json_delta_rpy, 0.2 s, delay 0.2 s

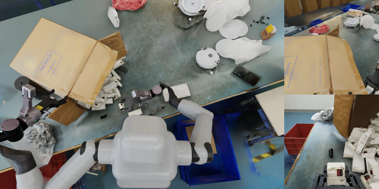R 288 149 84, -33 92 -23, 94 34 0, 37. L 263 423 397, 75 -35 -56, -42 -91 1, 71. Camera -5 6 1259, 30 1 -95, 1 -100 -1

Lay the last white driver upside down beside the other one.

{"right": {"position": {"x": 4.3, "y": -14.7, "z": -3.1}, "grip": 0.48}}
